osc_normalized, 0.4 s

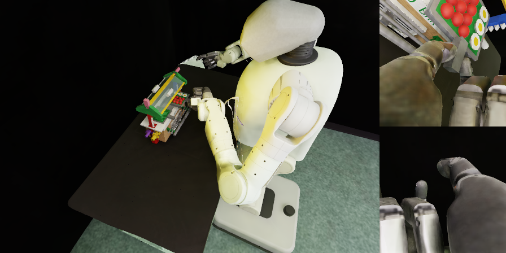R 488 -404 183, 84 54 -5, -32 58 75, 26, tips -32 -79 199, -28 -110 198, -15 -76 100, 4 -80 92, 22 -87 79. L 403 -21 184, 90 -14 -42, -10 -99 12, 12, tips -29 94 190, -30 113 190, -12 79 98, 5 80 91, 24 86 80. Camera 148 690 863, 22 -61 -76, -94 -34 0

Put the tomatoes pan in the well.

[0.000, 0.000, 0.000, 0.000, 0.000, 0.000, 0.40, 0.000, 0.000, 0.000, 0.000, 0.000, 0.000, 0.000, 0.000, 0.000, 0.000, 0.000, 0.000, 0.000, 0.000, 0.000, 0.031, 0.001, -0.008, 0.000, 0.000, 0.000, 1.00, 0.000, 0.000, 0.000, 0.000, 0.000, 0.000, 0.000, 0.000, 0.000, 0.000, 0.000, 0.000, 0.000, 0.000, 0.000]
